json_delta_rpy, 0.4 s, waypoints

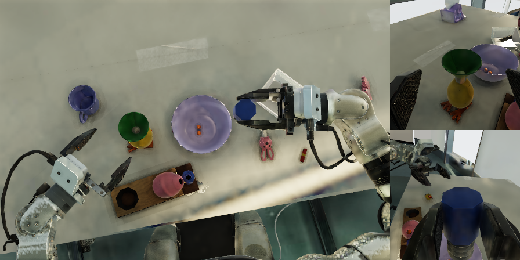R 291 -88 243, 15 99 -4, 98 -15 16, 33. L 280 152 164, 66 -71 -24, -74 -68 -2, 80. Camera 146 16 822, 21 -3 -98, -16 -99 0

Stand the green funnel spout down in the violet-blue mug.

{"right": {"position": {"x": -0.3, "y": 0.1, "z": -0.3}, "grip": 0.00}, "left": {"position": {"x": 43.2, "y": -48.9, "z": -31.7}, "rotation": {"roll": 1.1, "pitch": 0.9, "yaw": 0.9}, "grip": 0.99}}
